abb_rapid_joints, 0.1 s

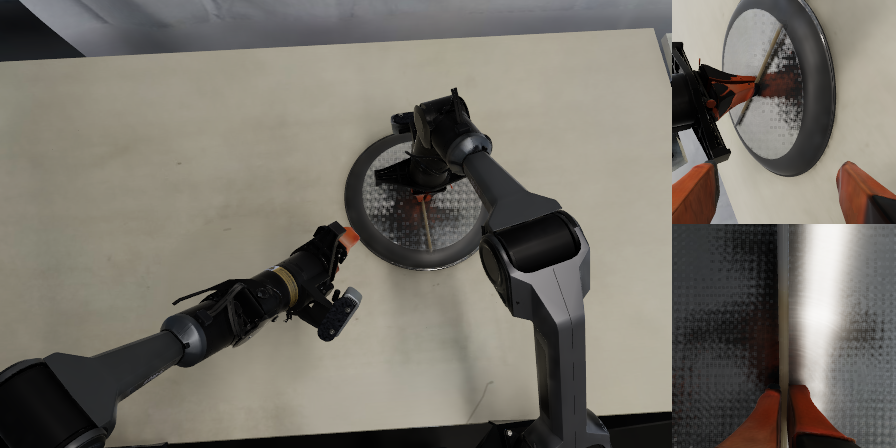R joints 12 132 -98 2 64 12, 420 -179 29, -3 -1 -100, 5 -100 1, 3. L joints -49 99 -46 9 -11 80, 292 -35 121, 53 -59 -61, -40 46 -79, 60. Camera 1 -12 982, 36 -2 -93, -6 -100 0
T_ROB_R: MoveAbsJ [12.1,132.1,-97.7,1.9,63.7,12.1], vmax, fine, tool0;
T_ROB_R: g_MoveTo 3.4;
T_ROB_L: MoveAbsJ [-48.5,99.2,-45.7,9.2,-10.7,80.1], vmax, fine, tool0;
T_ROB_L: g_MoveTo 59.8;

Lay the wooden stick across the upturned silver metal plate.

T_ROB_R: MoveAbsJ [11.9,131.5,-97.1,1.7,62.9,12.2], vmax, fine, tool0;
T_ROB_R: g_MoveTo 0.0;
T_ROB_L: g_MoveTo 59.6;
